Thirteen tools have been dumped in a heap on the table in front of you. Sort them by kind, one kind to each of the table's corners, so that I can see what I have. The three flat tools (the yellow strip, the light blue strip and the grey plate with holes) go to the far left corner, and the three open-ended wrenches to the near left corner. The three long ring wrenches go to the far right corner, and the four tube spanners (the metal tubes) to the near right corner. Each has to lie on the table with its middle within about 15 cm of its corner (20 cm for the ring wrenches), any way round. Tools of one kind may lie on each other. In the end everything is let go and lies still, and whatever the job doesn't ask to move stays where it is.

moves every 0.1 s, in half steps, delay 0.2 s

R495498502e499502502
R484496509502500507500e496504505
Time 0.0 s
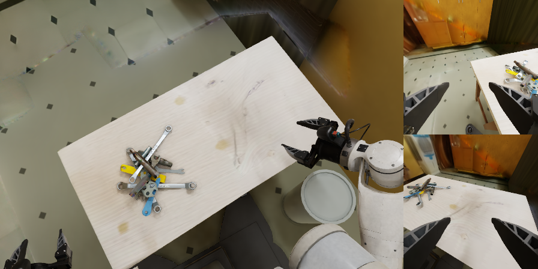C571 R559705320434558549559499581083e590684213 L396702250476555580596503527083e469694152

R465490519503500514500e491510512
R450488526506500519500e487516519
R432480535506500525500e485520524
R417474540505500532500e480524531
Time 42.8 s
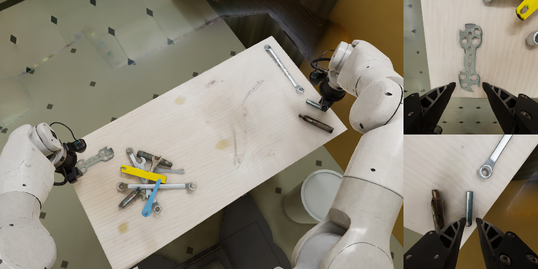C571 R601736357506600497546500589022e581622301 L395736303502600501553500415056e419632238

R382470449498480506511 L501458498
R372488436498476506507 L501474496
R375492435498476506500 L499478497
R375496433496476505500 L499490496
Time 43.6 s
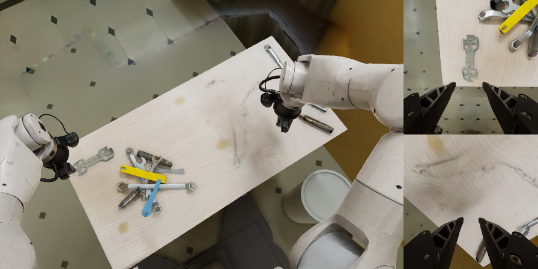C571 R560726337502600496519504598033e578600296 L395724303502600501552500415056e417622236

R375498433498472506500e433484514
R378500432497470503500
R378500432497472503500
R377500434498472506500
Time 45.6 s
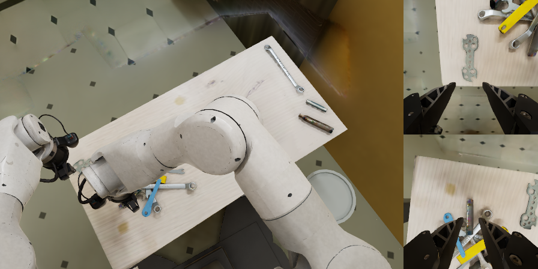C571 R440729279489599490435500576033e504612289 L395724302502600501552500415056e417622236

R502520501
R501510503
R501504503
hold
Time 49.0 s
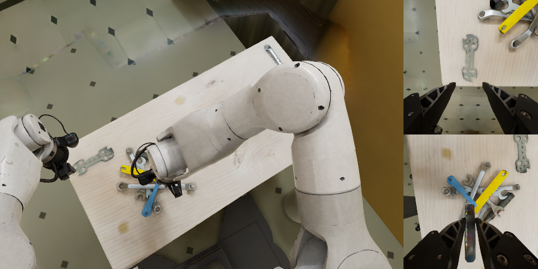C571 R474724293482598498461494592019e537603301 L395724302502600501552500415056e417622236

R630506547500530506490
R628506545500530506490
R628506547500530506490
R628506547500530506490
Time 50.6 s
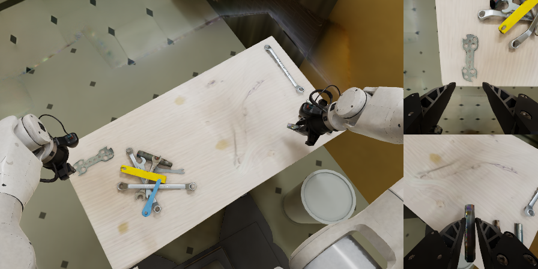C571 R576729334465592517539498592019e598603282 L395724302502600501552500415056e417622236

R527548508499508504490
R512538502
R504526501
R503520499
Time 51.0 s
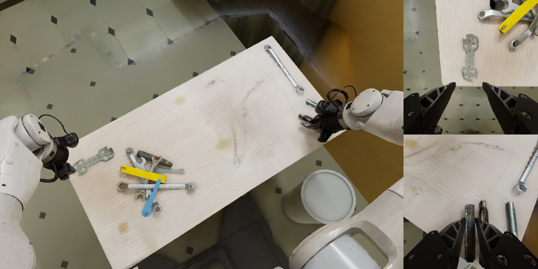C571 R586738338465592519547500588019e603613282 L395724302502600501552500415056e417622236

R502510501
R503504499
hold
hold
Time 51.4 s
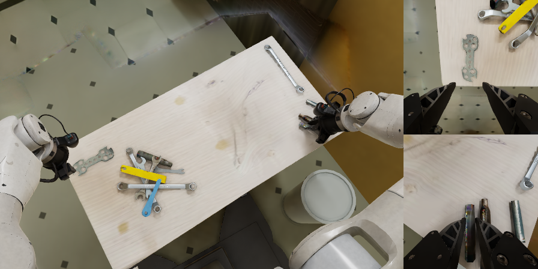C571 R586741338465592519547500588019e604617282 L395724302502600501552500415056e417621235

hold
R503500499500500500514 L521500495501496498500
R502500501500500500509 L543500488503492497500
R502498501501502498506 L578500477506484496500
R501496498 L603500467508478495500
R496480499499498502500 L630500460509474493468
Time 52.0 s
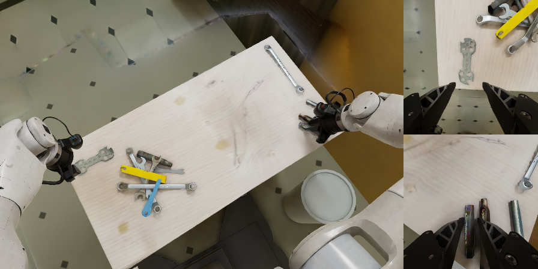C571 R587741339465592520548500588028e604616282 L401724301503600503558501418056e415618233

R493462502 L637500458510470491468
R495444502 L642500456510470489481
R496434499 L638500454510470489500
R498446499 L639504453509472486500e487514484
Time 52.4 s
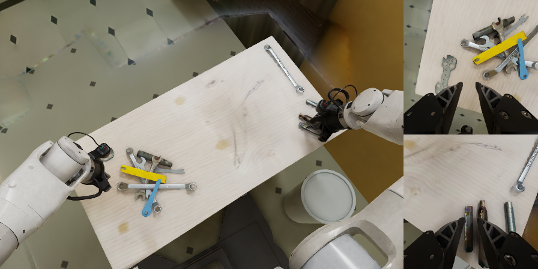C571 R587736339465591519548500588028e602612283 L425724294506599513575504434026e409613225

R496458499 L639506453509472486500e497514501
R495472496 L605522464507478492500
R496478499 L581542470505486491500
R497490497 L542546483502490494500
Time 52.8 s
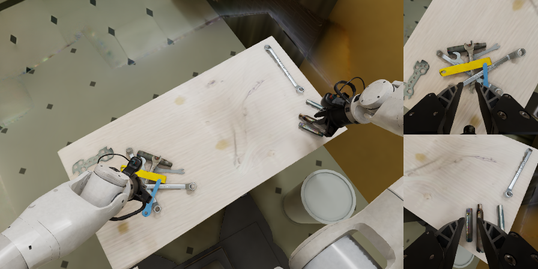C571 R587726339465592519547500588028e598603283 L450725286510597522589502454025e406617221

R496496499 L520540492501494496500
L504530501
L501524498
L501510503
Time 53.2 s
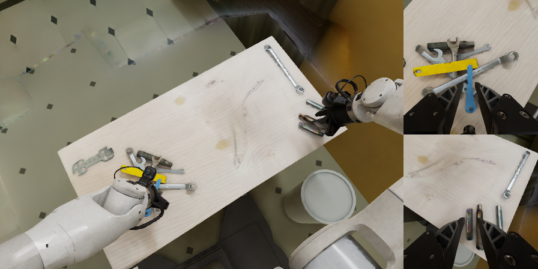C571 R587724339465592519547500588028e597601282 L459733283512596525592499460025e407623224

L502504501
hold
hold
hold
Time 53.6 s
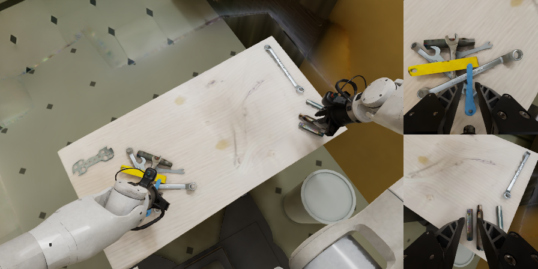C571 R586724339464591519547500588028e597601282 L459735283512596525592499460025e407625224

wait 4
L498504499
L499508497
L499508496
L499508497
L500510500
L500512500
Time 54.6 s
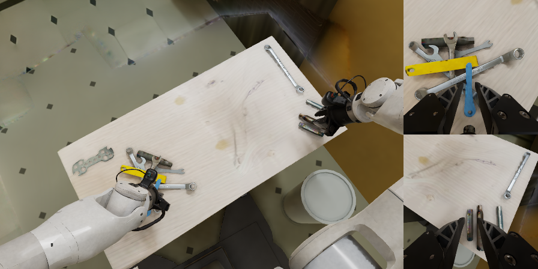C571 R586724339464591519547500588028e597601282 L459736283512596526592500460025e407626225

L500510500
L499510497
L501510498
L501512498
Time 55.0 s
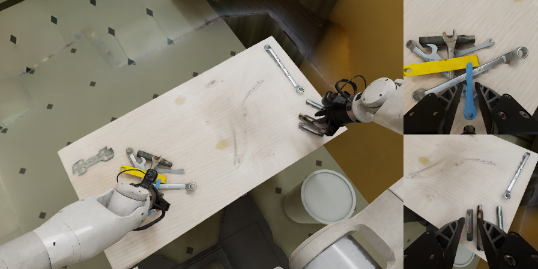C571 R586724339464591519547500588028e597601282 L459738283511596526592500460025e407627225

L500510500
L501506498
L500500500
hold
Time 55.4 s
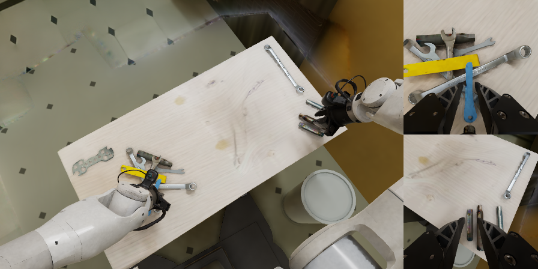C571 R586724339464591519547500588027e597601282 L459739283512596526592500460024e408628226

hold
hold
L500500500500500500475
L500500500500500500475
L501500498500500500487
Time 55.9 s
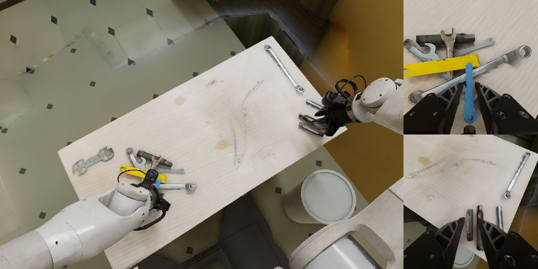C571 R586724339464591519547500588027e597601282 L459739283511596526592500460019e408628226

L501500498500500500487
L501500498500500500487
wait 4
L500480500
L500458500
L487426512503504503490
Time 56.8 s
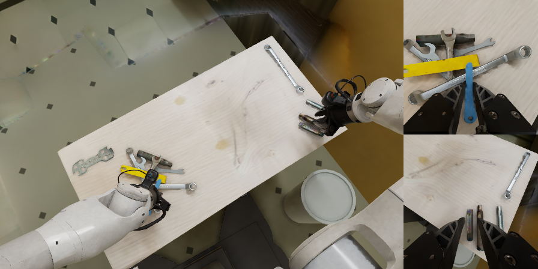C571 R586724339464591519547500588027e597601282 L459739283511596526592500460013e407627225

L478408520502508505490
L442436547505516508490
L409474569506522513490
L383500576505522517490
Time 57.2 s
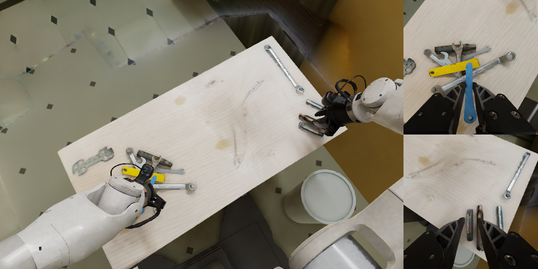C571 R586724339464591519547500588027e597601282 L457727284510596525590501457013e406619222

L383504581505524517490
L384506579504524518490
L383504581504524518490
L383504581504524518490
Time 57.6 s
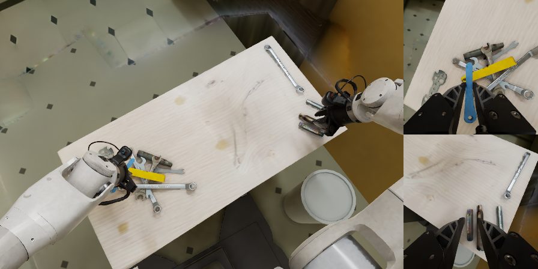C571 R586724339464591519547500588027e597601282 L435725299506596526578512439013e408616224

L382506578504524518490
L385514575502522518490
L388520574500522517490
L416536555502516513490
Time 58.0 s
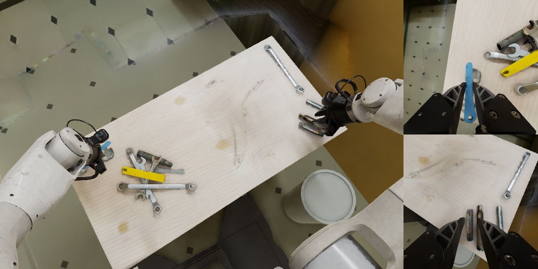C571 R586724339464591519547500588027e597601282 L412727315500596528563522425013e415620233

L439546538502510511490
L471546515500506506490
L486536508501504504490
L495524502
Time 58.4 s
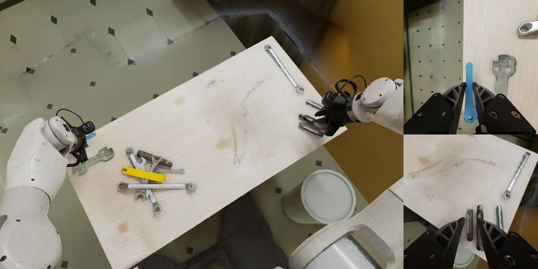C571 R586724339464591519547500588027e597601282 L399734324496596528552526419013e422633240

L500520500
L497508501
hold
hold
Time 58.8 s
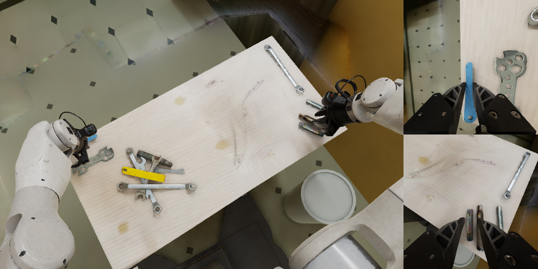C571 R586724339464591519547500588027e597601282 L398740325495596528550527418013e424639241

hold
hold
hold
hold
hold
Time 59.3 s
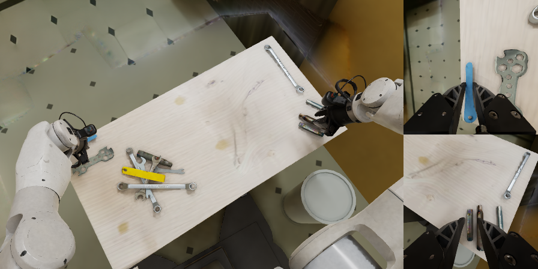C571 R586724339464591519547500588027e597600282 L397740325494596528550527418013e424640241

R482500491 L501500503500500500514
R461500484500496500500 L501498503500500500509
R430500470500492500500 L500498500500500500506
R407500462500490500500 L501496498
R387502448497486501500 L497476501
R380504444498484499500 L497460503501500498500
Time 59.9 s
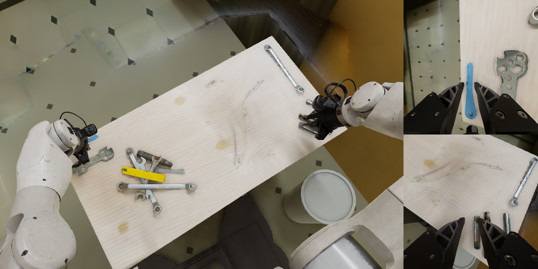C571 R577724335464591519545499589027e595597282 L398740325494596528550527418022e424639241

R376502442498484499500 L497444501
R376502442497484501500 L500438500
R376502444497482501500e470498523 L502446501
R376502444497482501500e466504528 L503460499
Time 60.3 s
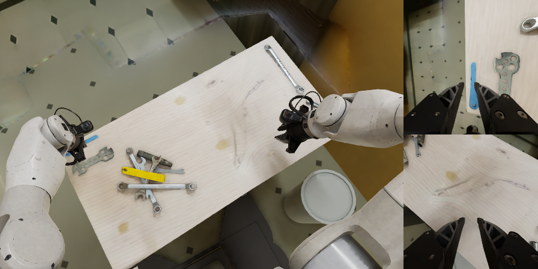C571 R553724325463592515536499593027e591594284 L397732325495596528550527418022e422633240

R376502442498482499500 L499474497
R374502442498482499500 L498478499
R374502442499482502500 L499490497
R376502442499482502500 L500496500
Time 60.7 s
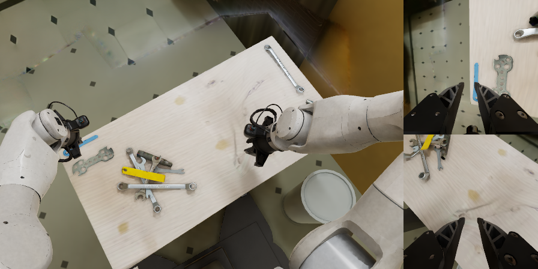C571 R528724314462592510525499597027e584596289 L397724325495596529549527417022e421626239

R377502440497482501500
R375502440497480501500
R377504440499482502500
R379504445499484502500
